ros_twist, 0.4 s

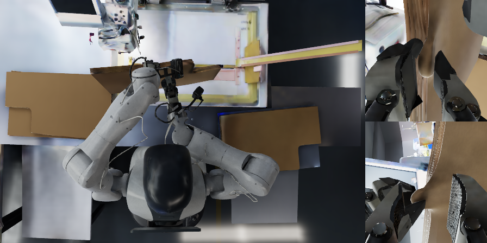R 441 -2 386, 96 23 -15, -15 -2 -99, 37. L 468 57 399, 39 -2 -92, -92 -12 -38, 8. Camera 268 -19 1421, 0 -4 -100, 1 -100 4

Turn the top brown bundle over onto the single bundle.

right_twist: {linear: {x: 0.014, y: -0.001, z: -0.016}, angular: {x: 0.00, y: 0.00, z: 0.00}}
right_gripper: {position: 0.036}
left_twist: {linear: {x: 0.000, y: 0.000, z: 0.000}, angular: {x: 0.00, y: 0.00, z: 0.00}}
left_gripper: {position: 0.000}
